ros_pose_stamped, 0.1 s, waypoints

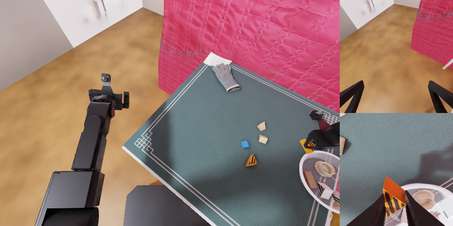R 402 -539 83, 0 2 -100, 10 -99 -2, 27. L 612 261 149, 84 8 -54, 1 -99 -14, 99. Base. Camera 218 26 667, 50 -1 -87, -1 -100 1
right_pose: {position: {x: 0.4024, y: -0.5393, z: 0.0832}, orientation: {x: -0.999, y: -0.050, z: 0.002, w: 0.009}}
right_gripper: {position: 0.0273}
left_pose: {position: {x: 0.6125, y: 0.2605, z: 0.1485}, orientation: {x: -0.878, y: 0.031, z: -0.474, w: 0.062}}
left_gripper: {position: 0.0990}
base: {forward: 0.0000, left: 0.0000, turn_left: 0.000}

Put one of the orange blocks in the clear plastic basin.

right_pose: {position: {x: 0.3747, y: -0.5707, z: 0.0843}, orientation: {x: -0.998, y: 0.054, z: 0.000, w: 0.013}}
right_gripper: {position: 0.0163}
left_pose: {position: {x: 0.6129, y: 0.2608, z: 0.1493}, orientation: {x: -0.877, y: 0.031, z: -0.475, w: 0.062}}
